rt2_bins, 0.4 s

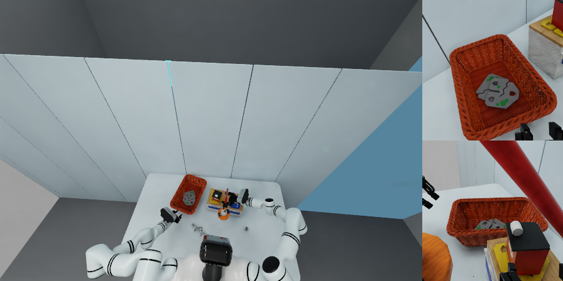R 445 -83 196, 34 76 -56, 91 -41 0, 61. L 332 242 151, 63 -28 -72, -56 -81 -17, 33. Camera -67 14 1340, 68 2 -73, 5 -100 2

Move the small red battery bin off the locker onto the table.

0 128 128 128 128 128 128 0 116 126 128 117 140 145 114
